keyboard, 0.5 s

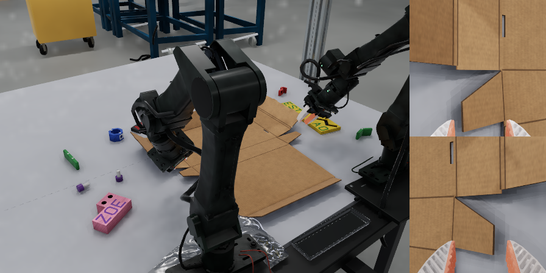R 310 555 1035, -58 80 14, 76 47 45, 34. L -72 553 806, 14 80 58, 76 -47 46, 33. Camera 625, 0 51 86, 100 0 0

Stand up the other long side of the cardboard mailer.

R> a6 f16 s1 x1 L> d3 f16 w4 x1
